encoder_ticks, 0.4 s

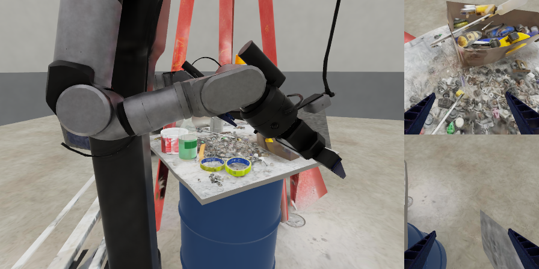R joints 1 -10 0 -119 -12 57 -94, 441 -232 104, 79 10 -60, 14 -99 2, 103. L joints 26 10 -5 -133 13 45 96, 337 228 98, 80 -10 -59, -14 -99 -1, 103. Camera 129 -661 314, 8 95 -29, 100 -8 0
2056,1939,2052,693,1907,2700,975,103,2347,2165,1995,536,2197,2560,3142,103

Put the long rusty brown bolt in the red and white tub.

2056,1939,2052,693,1907,2700,975,103,2299,2054,1959,532,2054,2677,3070,47
